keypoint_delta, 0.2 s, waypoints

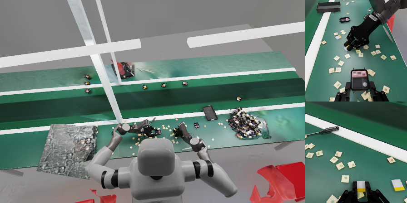R 160 1307 606, -49 53 70, 82 -1 58, 15. L -6 1246 558, 87 48 8, 8 1 -100, 38. Camera 1318, -2 82 57, 100 2 0

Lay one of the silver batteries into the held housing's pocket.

R500500500504500503495500497 L500500500499500508501500493
